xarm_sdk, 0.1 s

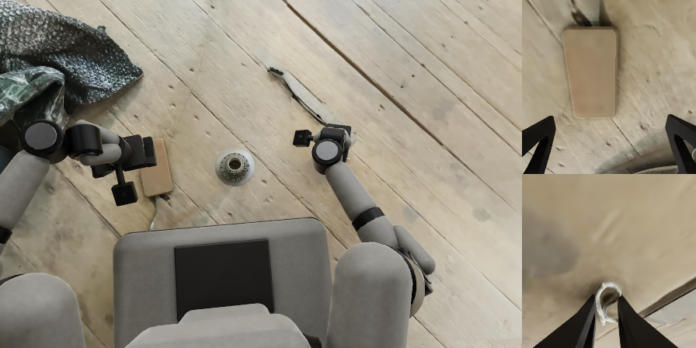R 375 -324 13, -9 -28 -96, 95 -30 0, 17. L 353 202 138, -1 -1 -100, -15 99 0, 89. Camera 147 -33 971, 19 -8 -98, -8 -99 6
right.set_servo_cartesian([374.5, -324.4, 13.0, -180.0, 17.1, 72.6])
right.set_gripper_position(162)
left.set_servo_cartesian([353.4, 202.2, 137.6, -179.8, -0.8, -171.3])
left.set_gripper_position(843)

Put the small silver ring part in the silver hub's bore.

right.set_servo_cartesian([373.6, -323.7, 27.7, -180.0, 16.8, 72.6])
right.set_gripper_position(0)
left.set_servo_cartesian([353.3, 202.3, 137.7, -179.8, -0.8, -171.3])
left.set_gripper_position(850)
